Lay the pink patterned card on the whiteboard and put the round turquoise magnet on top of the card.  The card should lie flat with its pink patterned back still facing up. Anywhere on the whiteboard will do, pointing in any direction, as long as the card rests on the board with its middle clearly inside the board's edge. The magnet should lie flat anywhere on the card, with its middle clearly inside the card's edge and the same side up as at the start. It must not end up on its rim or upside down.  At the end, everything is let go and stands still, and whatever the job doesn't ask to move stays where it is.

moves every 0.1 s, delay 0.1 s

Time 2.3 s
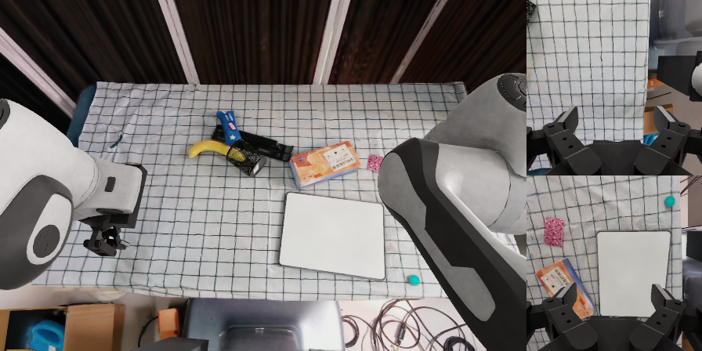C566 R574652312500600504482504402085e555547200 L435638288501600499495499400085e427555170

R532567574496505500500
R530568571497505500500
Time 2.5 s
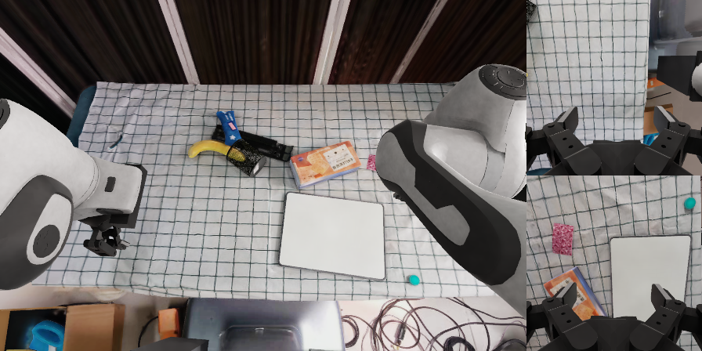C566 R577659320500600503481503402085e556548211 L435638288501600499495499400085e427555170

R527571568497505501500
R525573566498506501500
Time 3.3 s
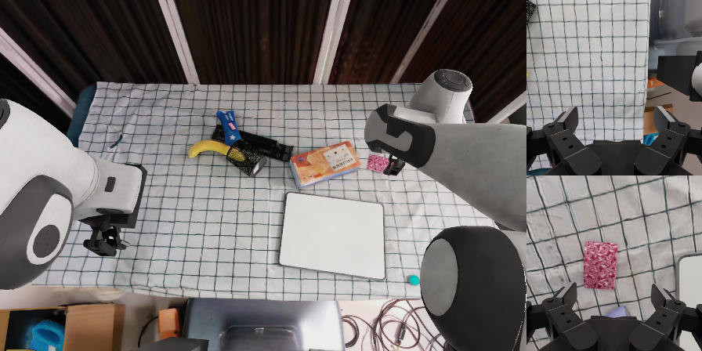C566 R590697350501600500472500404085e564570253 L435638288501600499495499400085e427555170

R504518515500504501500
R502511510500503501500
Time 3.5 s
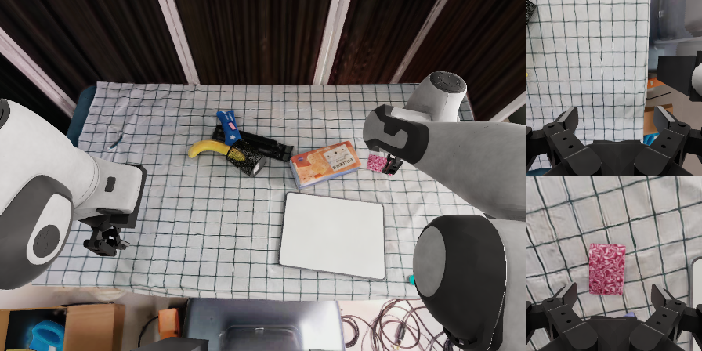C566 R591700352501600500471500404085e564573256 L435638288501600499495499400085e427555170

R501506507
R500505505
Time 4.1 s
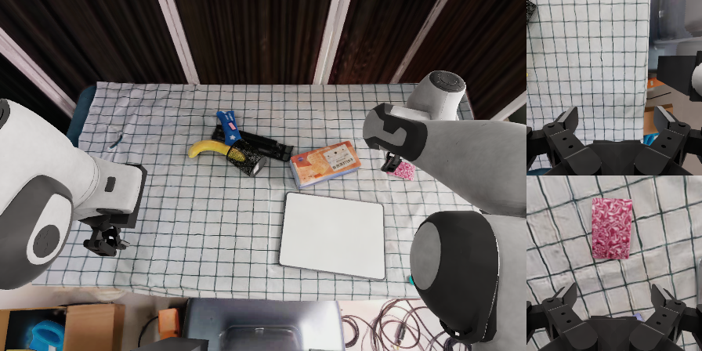C566 R591701353500600500469500405085e565574257 L435638288501600499495499400085e427555170

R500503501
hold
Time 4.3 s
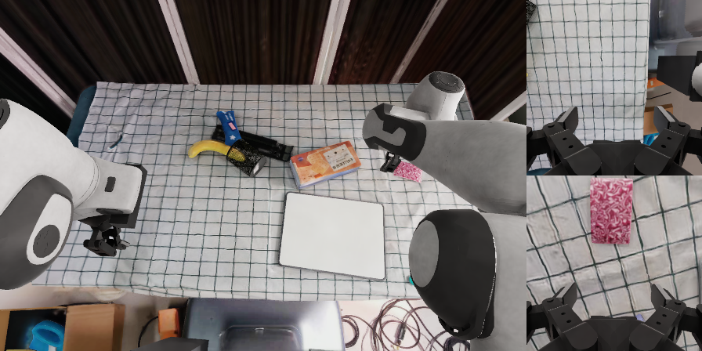C566 R591702353500600500469500405085e565575257 L435638288501600499495499400085e427555170

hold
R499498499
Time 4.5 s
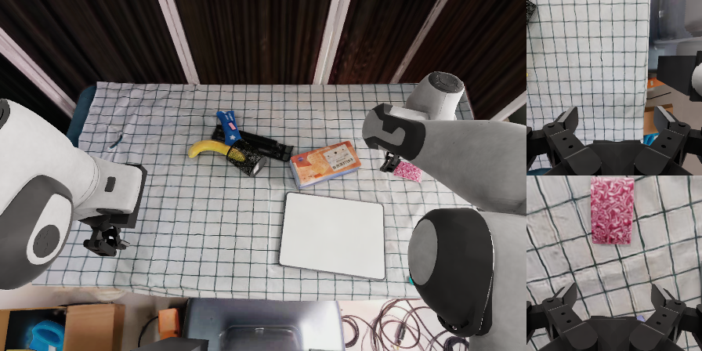C566 R592702354500600500468500405085e565576258 L435638288501600499495499400085e427555170

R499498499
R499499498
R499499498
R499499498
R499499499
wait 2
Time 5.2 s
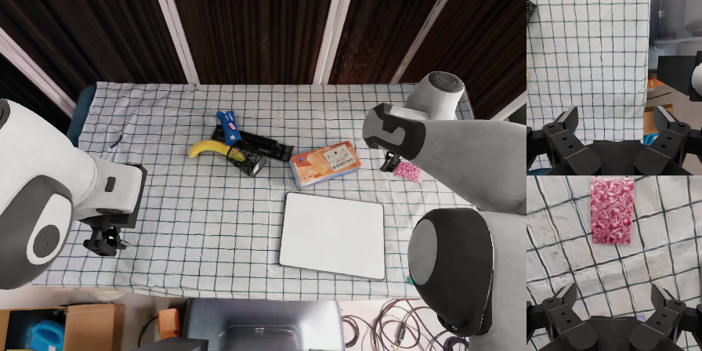C566 R592702354500600500468500405085e565576258 L435638288501600499495499400085e427555170

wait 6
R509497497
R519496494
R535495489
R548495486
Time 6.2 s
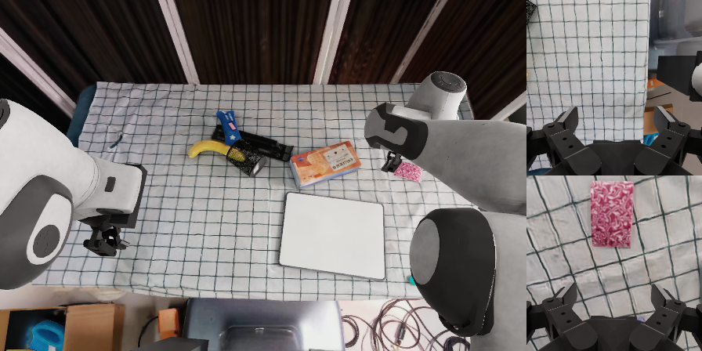C566 R595702353500600500467500406085e567576257 L435638288501600499495499400085e427555170

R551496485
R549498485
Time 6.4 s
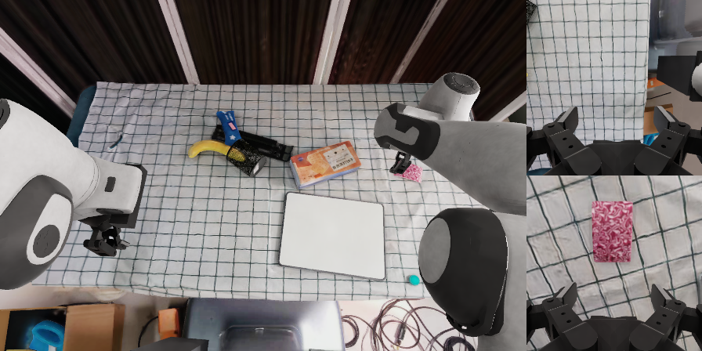C566 R600701351500600500467500406085e568575257 L435638288501600499495499400085e427555170

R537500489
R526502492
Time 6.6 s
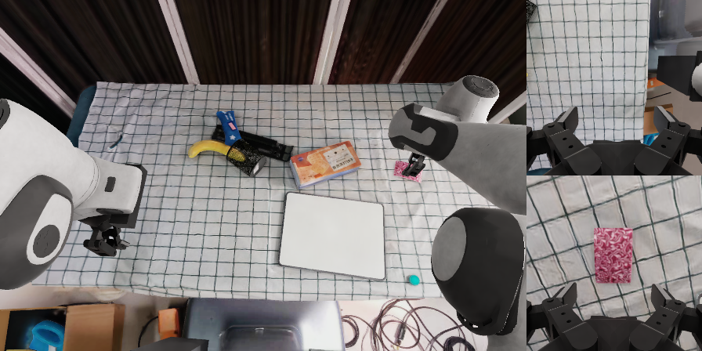C566 R608701349500600500466500406085e571575256 L435638288501600499495499400085e427555170

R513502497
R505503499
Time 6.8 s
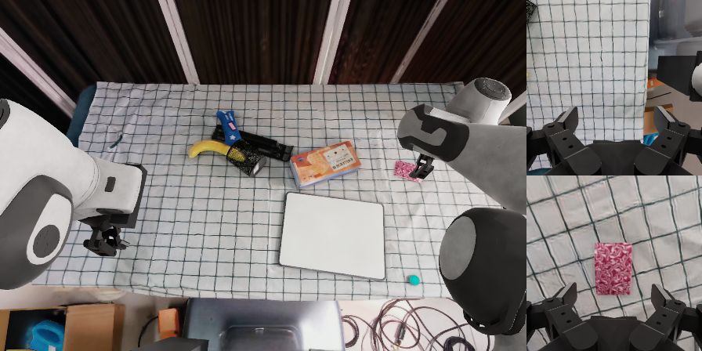C566 R612701348500600500466500406085e573575255 L435638288501600499495499400085e427555170

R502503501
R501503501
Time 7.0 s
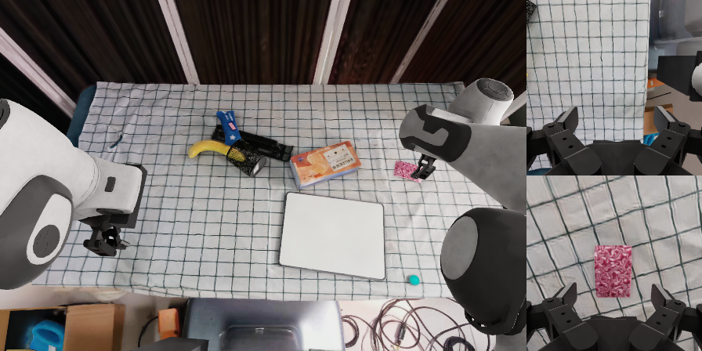C566 R613701347500600500466500406085e573575255 L435638288501600499495499400085e427555170

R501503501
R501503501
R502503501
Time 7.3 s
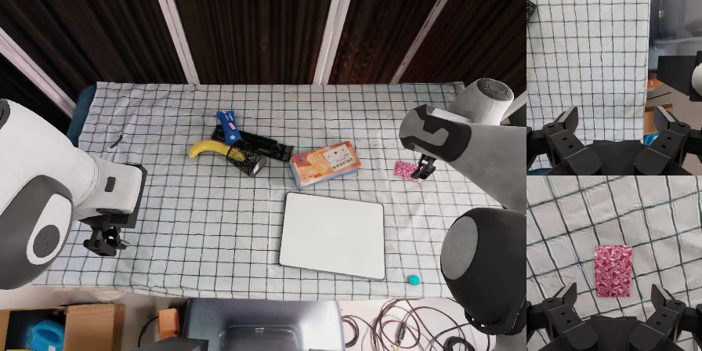C566 R613701347499600500467500406085e573575255 L435638288501600499495499400085e427555170

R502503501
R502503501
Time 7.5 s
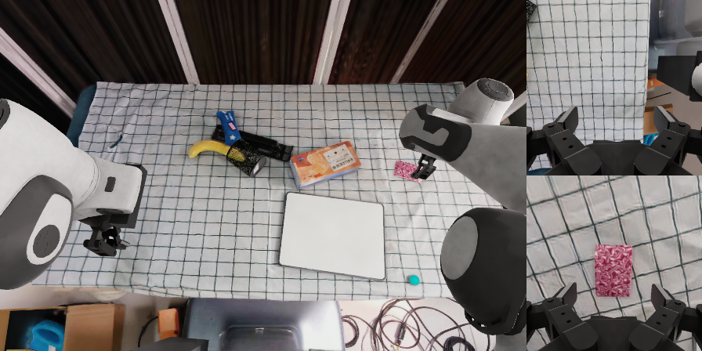C566 R613701347499600500468500405085e573575255 L435638288501600499495499400085e427555170

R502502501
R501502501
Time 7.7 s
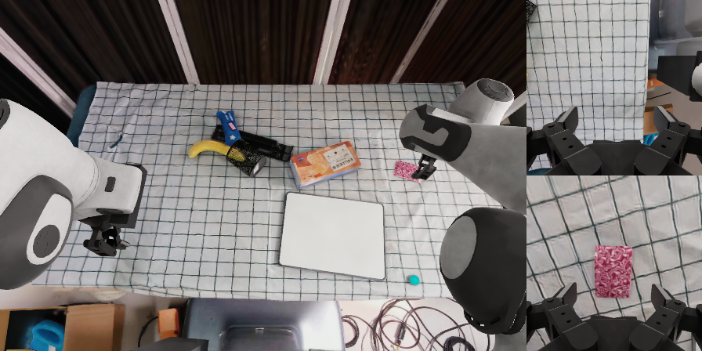C566 R613701347499600500469500405085e573576255 L435638288501600499495499400085e427555170

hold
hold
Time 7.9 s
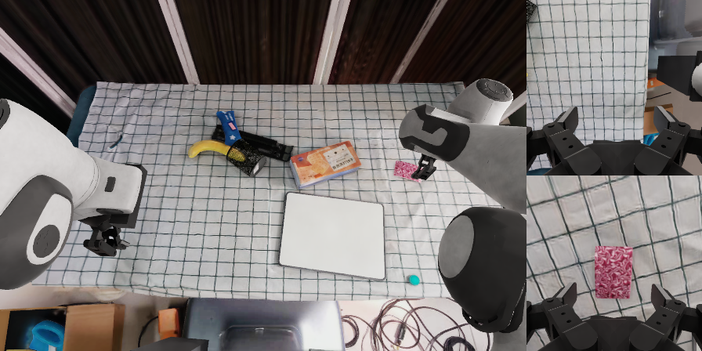C566 R613701347500600500469499405085e573576256 L435638288501600499495499400085e427555170

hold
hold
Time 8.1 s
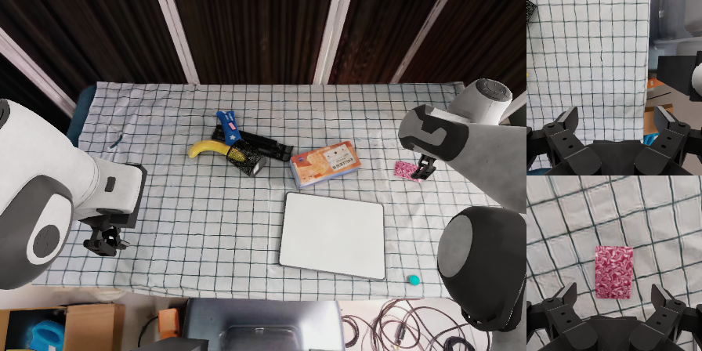C566 R613702348500600500469500405085e573576256 L435638288501600499495499400085e427555170

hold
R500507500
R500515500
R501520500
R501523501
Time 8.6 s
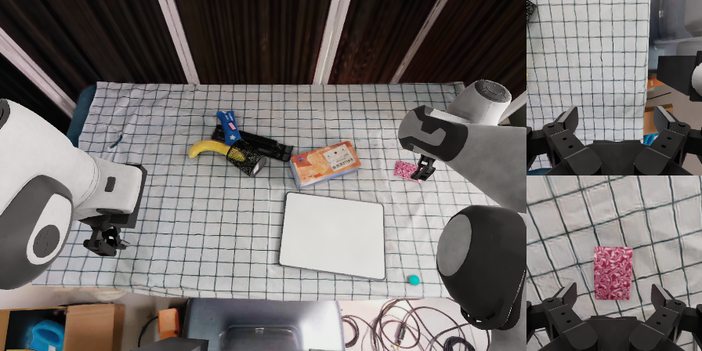C566 R613703347499600499469499405085e573577256 L435638288501600499495499400085e427555170

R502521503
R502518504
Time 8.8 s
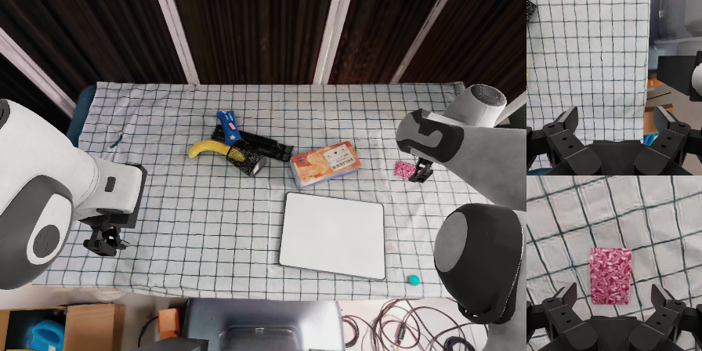C566 R613707346499600498468498405085e573579258 L435638288501600499495499400085e427555170

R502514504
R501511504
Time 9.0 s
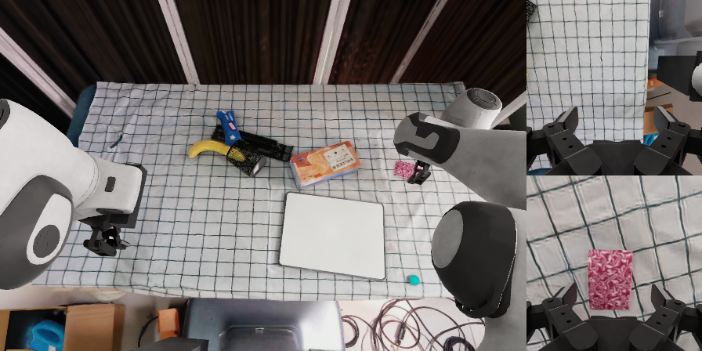C566 R613709346499600498468498405085e574580259 L435638288501600499495499400085e427555170

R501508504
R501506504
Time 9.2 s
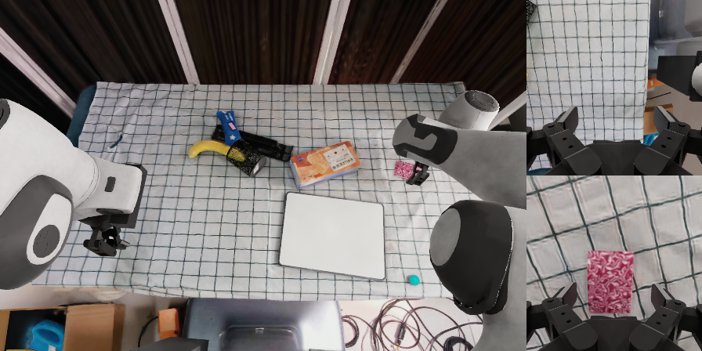C566 R613711346499600498468498405085e574581259 L435638288501600499495499400085e427555170

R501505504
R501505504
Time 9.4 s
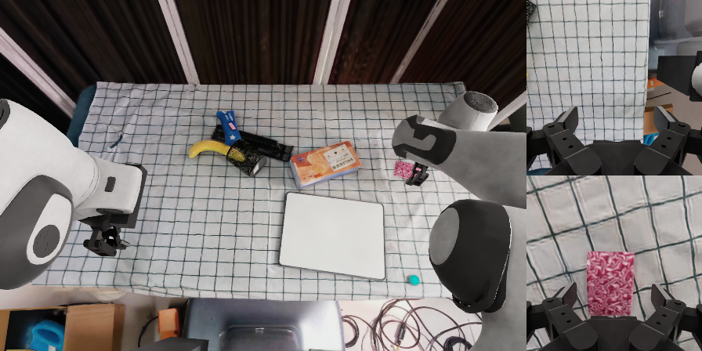C566 R613712346499600498468498405085e574581260 L435638288501600499495499400085e427555170

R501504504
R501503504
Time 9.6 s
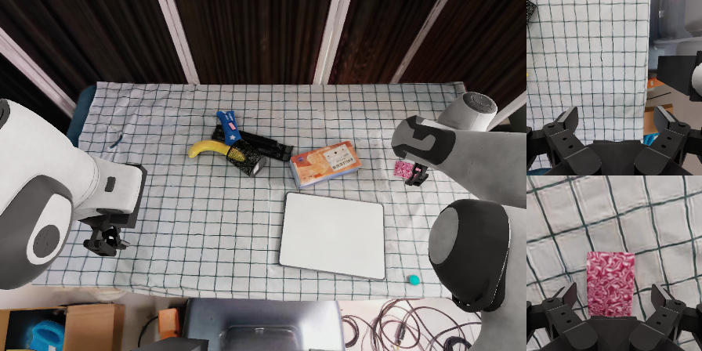C566 R613712346499600498468498405085e574581260 L435638288501600499495499400085e427555170

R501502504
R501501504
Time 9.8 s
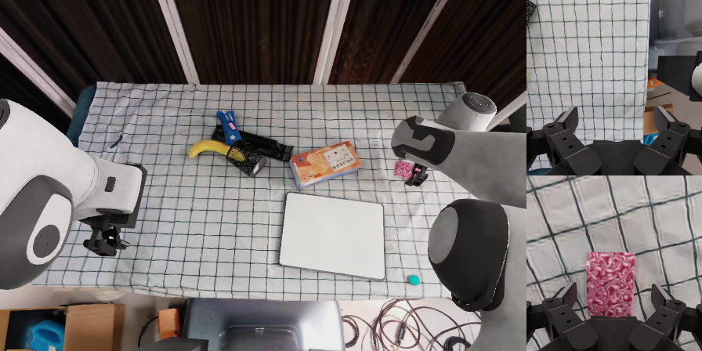C566 R613713347500600498468498405085e574582260 L435638288501600499495499400085e427555170

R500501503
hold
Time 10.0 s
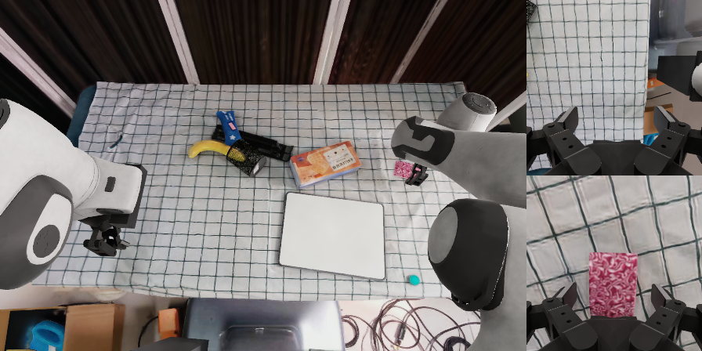C566 R614713347500600499469499405085e574582260 L435638288501600499495499400085e427555170

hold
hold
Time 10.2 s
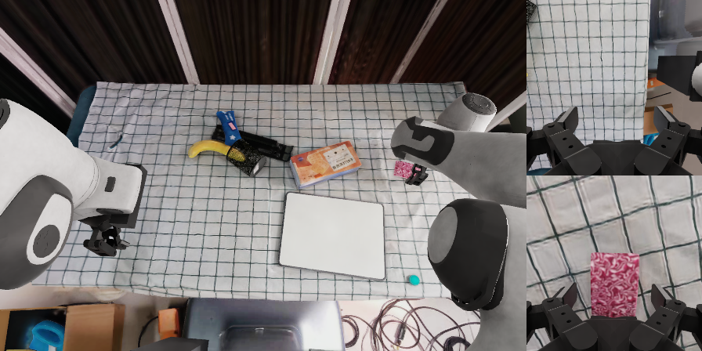C566 R614713348500600500469500405085e574582260 L435638288501600499495499400085e427555170

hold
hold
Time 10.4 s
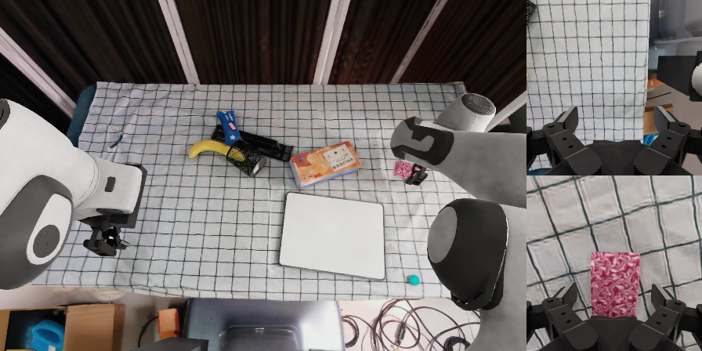C566 R613713348500600500469500405085e574582260 L435638288501600499495499400085e427555170

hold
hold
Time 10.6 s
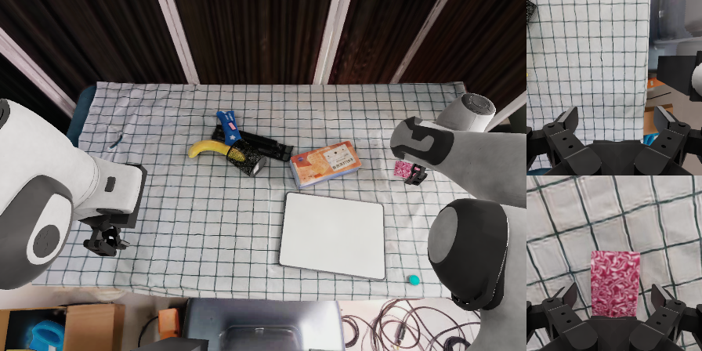C566 R613713348500600500469500405085e574582260 L435638288501600499495499400085e427555170

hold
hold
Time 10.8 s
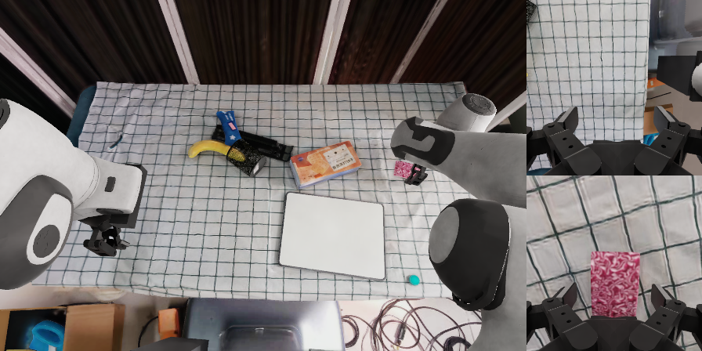C566 R613713348500600500468500405085e575582260 L435638288501600499495499400085e427555170

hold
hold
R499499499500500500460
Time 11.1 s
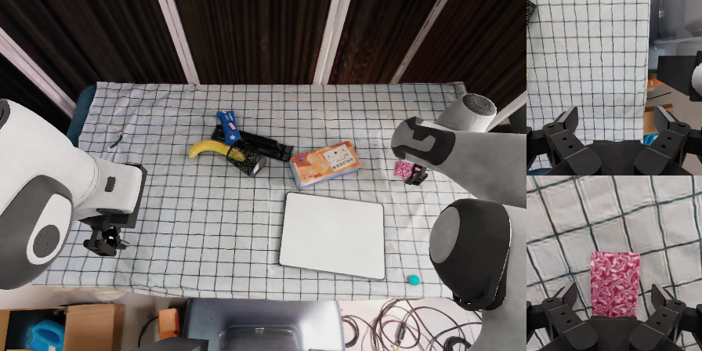C566 R613713348500600500468500405085e575582260 L435638288501600499495499400085e427555170

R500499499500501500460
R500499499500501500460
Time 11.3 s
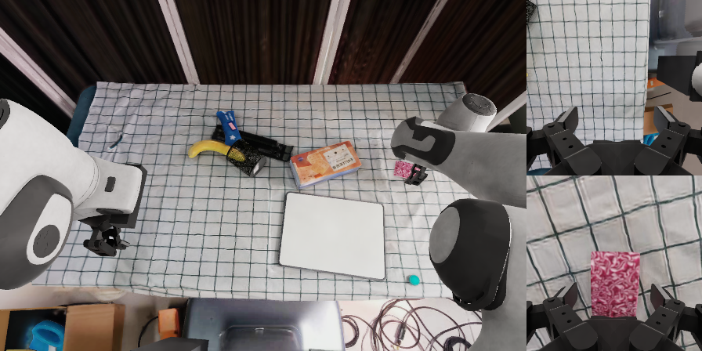C566 R613713348500600500468500405076e575582260 L435638288501600499495499400085e427555170

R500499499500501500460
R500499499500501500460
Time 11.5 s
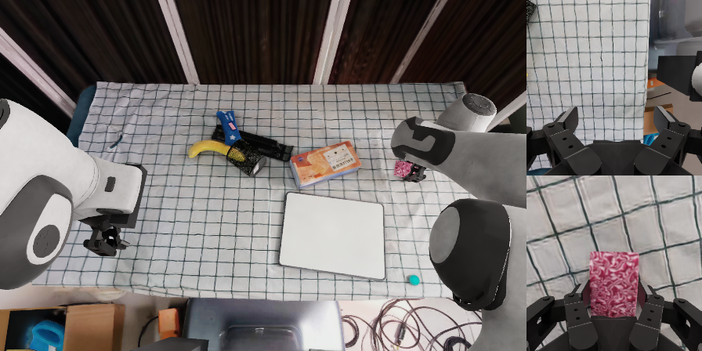C566 R613713348500600500468500405053e575582260 L435638288501600499495499400085e427555170

R500500498500501500460
R500500498500501500460
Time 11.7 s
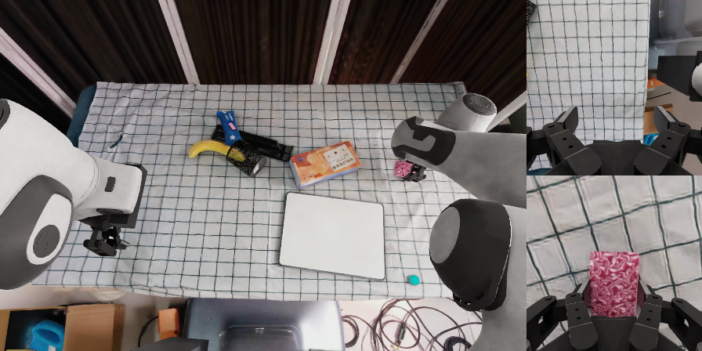C566 R613713348500600500468500405052e575582260 L435638288501600499495499400085e427555170

R500500499500500499460
hold
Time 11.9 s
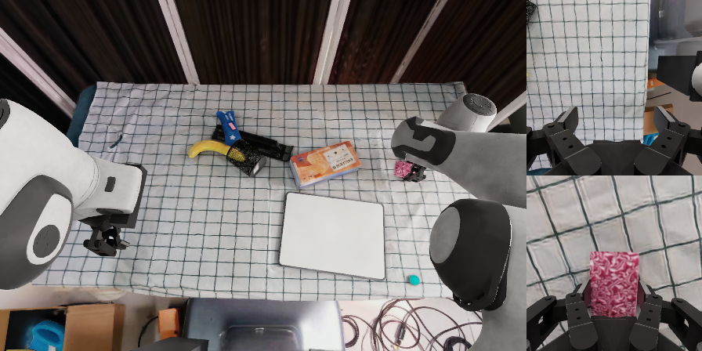C566 R613713348500600500468500405052e575582260 L435638288501600499495499400085e427555170

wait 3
R499490498
R498481497
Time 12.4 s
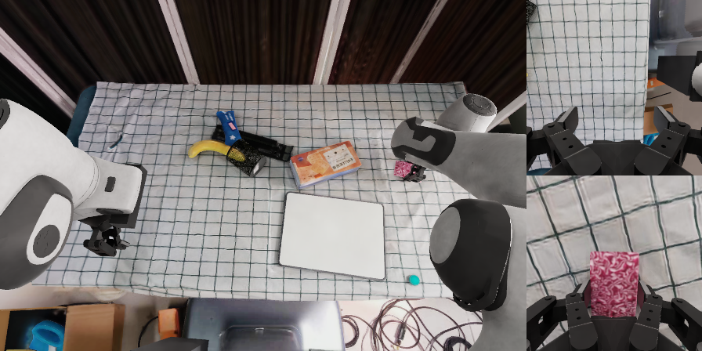C566 R613713348500600500468500405052e575582260 L435638288501600499495499400085e427555170

R489471486
R479462475
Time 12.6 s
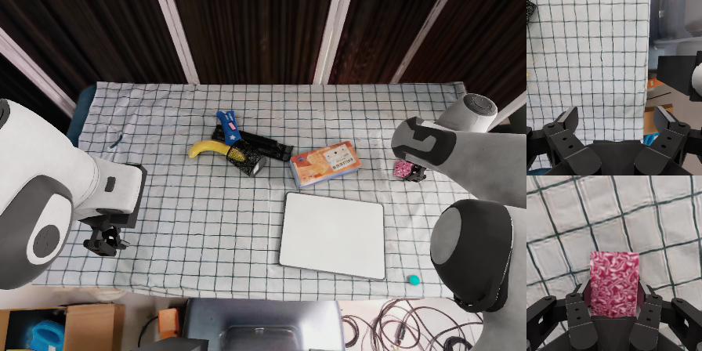C566 R613712348500600501468501405052e574581259 L435638288501600499495499400085e427555170

R464460456
R452462441
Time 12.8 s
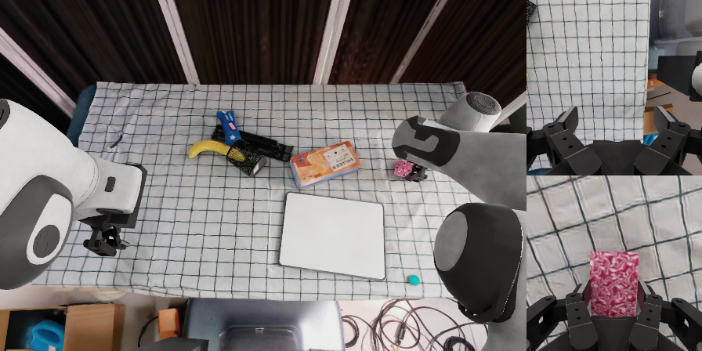C566 R611708345499600501468501405052e573577256 L435638288501600499495499400085e427555170

R445469430
R442475423
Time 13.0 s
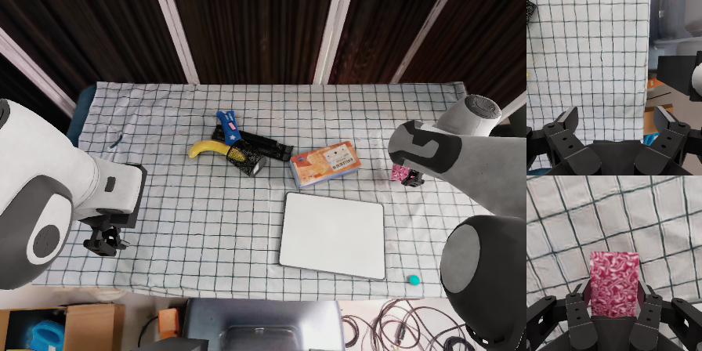C566 R604703338499600501468501405052e570570251 L435638288501600499495499400085e427555170

R442482421
R443486421
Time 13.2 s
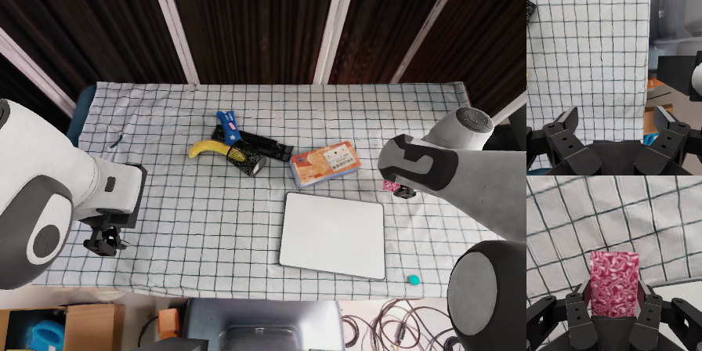C566 R593700325499600500468500405052e565562242 L435638288501600499495499400085e427555170

R445491424
R447494428
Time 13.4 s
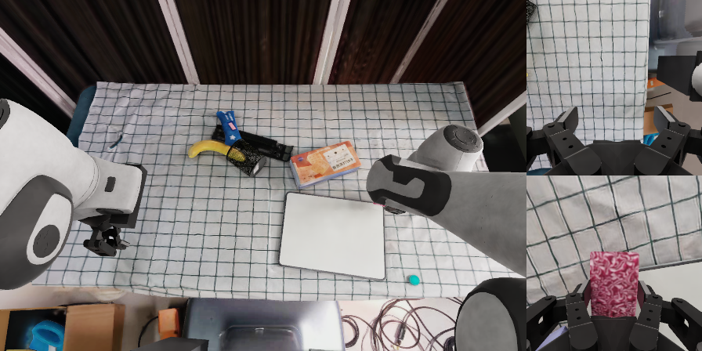C566 R586700317499600500468500405052e562558236 L435638288501600499495499400085e427555170

R453498438
R459501447
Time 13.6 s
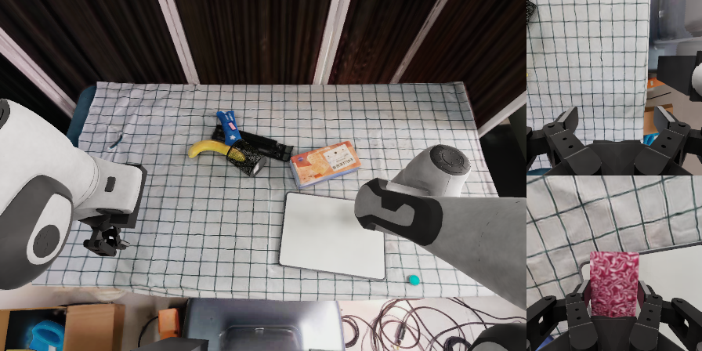C566 R577701304499600500468499405052e559553229 L435638288501600499495499400085e427555170

R467503459
R473505468
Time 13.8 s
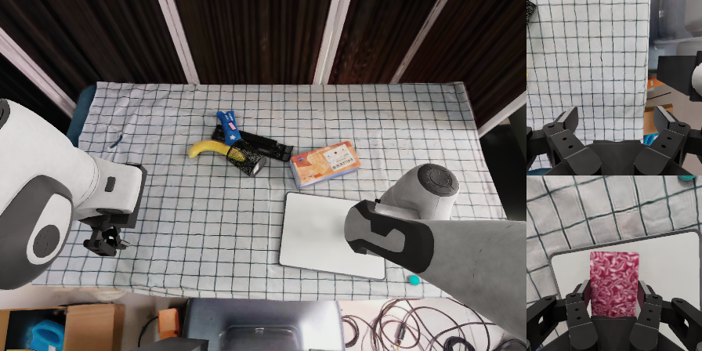C566 R572702298499600500468500405052e558552225 L435638288501600499495499400085e427555170

R480506478
R483507484
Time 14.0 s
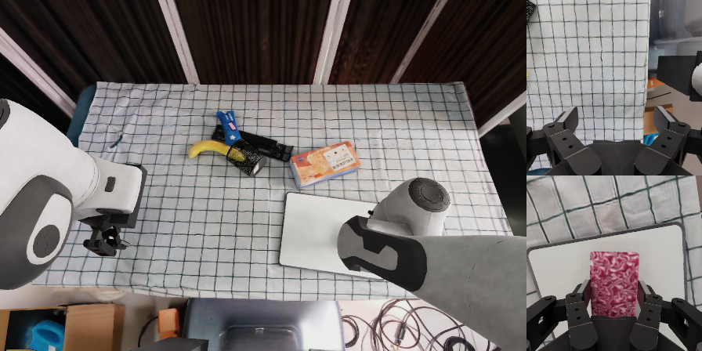C566 R569703292500600500468500405052e557551223 L435638288501600499495499400085e427555170

R488508491
R490508495
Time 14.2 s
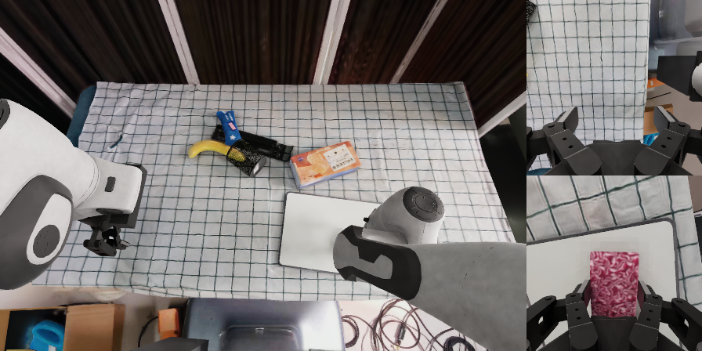C566 R567705289500600500468500405052e557551223 L435638288501600499495499400085e427555170

R493508499
R494509502
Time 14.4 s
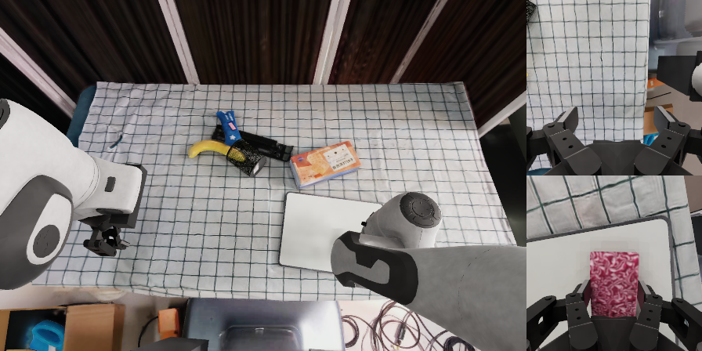C566 R566706288500600500468500405052e556551223 L435638288501600499495499400085e427555170

R495510504
R496511505
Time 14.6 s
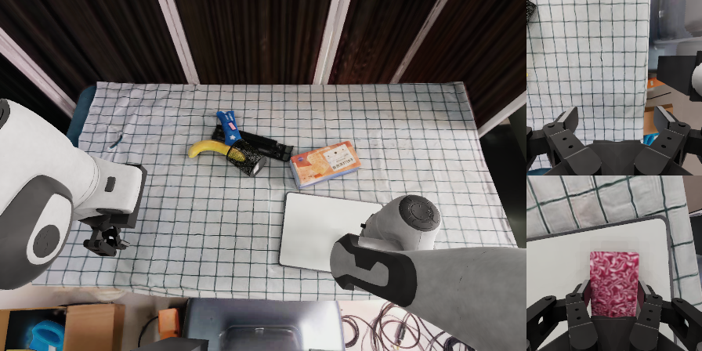C566 R566706287500600501468501405052e556551223 L435638288501600499495499400085e427555170

R496511505
R496511506
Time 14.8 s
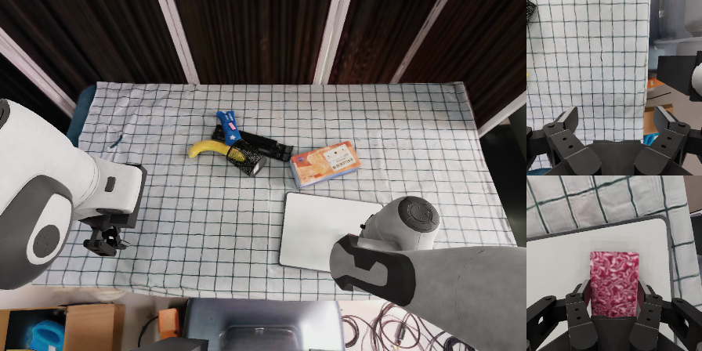C566 R566707287500600501468501405052e556551224 L435638288501600499495499400085e427555170

R496509506
R496508506
